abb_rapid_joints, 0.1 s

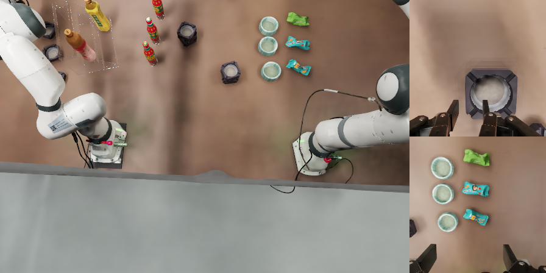R joints 5 -5 1 -97 0 89 4, 508 -465 444, -9 1 -100, 1 -100 -1, 88. L joints 30 43 9 -83 -8 126 59, 563 969 72, -2 -2 -100, -29 -96 3, 36. Camera -202 12 1210, 18 1 -98, 6 -100 0
T_ROB_R: MoveAbsJ [4.8,-4.6,1.4,-97.3,0.5,88.6,4.2], vmax, fine, tool0;
T_ROB_R: g_MoveTo 88.0;
T_ROB_L: MoveAbsJ [30.5,43.4,8.9,-83.4,-8.0,125.5,59.3], vmax, fine, tool0;
T_ROB_L: g_MoveTo 35.7;

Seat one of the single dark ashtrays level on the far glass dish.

T_ROB_L: MoveAbsJ [30.7,47.0,8.6,-83.1,-8.4,130.2,59.3], vmax, fine, tool0;
T_ROB_L: g_MoveTo 35.6;
